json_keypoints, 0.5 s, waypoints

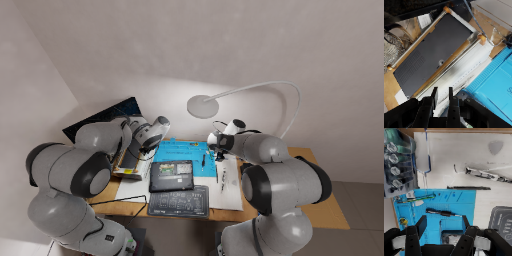R 491 -219 142, 4 18 -98, -100 -3 -5, 66. L 478 242 154, 0 43 -91, 69 -66 -31, 23. Camera -84 -49 1086, 65 0 -76, 4 -100 3
{"right": {"points": [485.3, -240.6, 259.5, 533.7, -217.5, 143.8, 447.5, -220.2, 139.4]}, "left": {"points": [477.6, 191.1, 262.7, 492.7, 228.0, 147.5, 463.3, 256.2, 160.6]}}

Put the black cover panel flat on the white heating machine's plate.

{"right": {"points": [481.2, -207.1, 237.6, 529.4, -184.0, 121.9, 443.4, -186.7, 117.5]}, "left": {"points": [439.2, 200.8, 262.8, 459.2, 230.7, 146.9, 424.9, 242.5, 149.7]}}
